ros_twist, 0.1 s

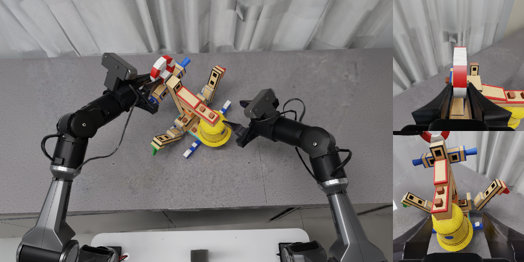R 342 -106 243, 59 66 -46, 75 -66 1, 69. L 413 101 309, 71 -61 -36, -65 -76 -2, 16. Camera -6 -8 888, 42 1 -91, -2 -100 -2

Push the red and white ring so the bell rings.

right_twist: {linear: {x: 0.000, y: 0.000, z: 0.000}, angular: {x: 0.00, y: 0.00, z: 0.00}}
right_gripper: {position: 0.070}
left_twist: {linear: {x: -0.018, y: 0.016, z: 0.001}, angular: {x: -0.04, y: -0.07, z: -0.01}}
left_gripper: {position: 0.000}
